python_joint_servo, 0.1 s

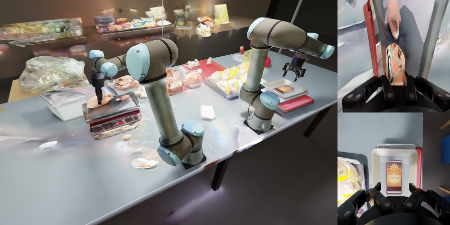R joints 0 -100 117 -107 -90 -177, 132 -683 215, 0 1 -100, -100 5 0, 88. L joints 109 -69 90 -116 -79 -68, 537 671 184, 0 21 -98, -100 2 0, 48. Camera -483 666 813, 70 -35 -63, -45 -89 0
right.servo_j([-0.005, -1.745, 2.044, -1.870, -1.570, -3.087])
right.gripper.move(0.088)
left.servo_j([1.910, -1.211, 1.578, -2.024, -1.378, -1.195])
left.gripper.move(0.048)

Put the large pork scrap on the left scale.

left.servo_j([1.907, -1.203, 1.606, -2.065, -1.373, -1.198])
left.gripper.move(0.008)
